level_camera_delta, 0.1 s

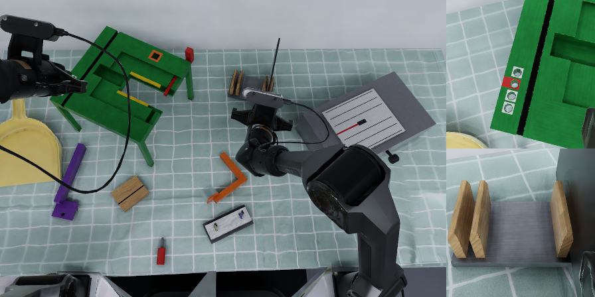R 129 789 437, 19 51 84, 98 0 -22, 4. L -277 574 370, 10 82 56, 98 3 -21, 0. Camera 847, 3 93 37, 100 -3 0

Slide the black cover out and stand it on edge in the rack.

R500500500500500500520 L500500500
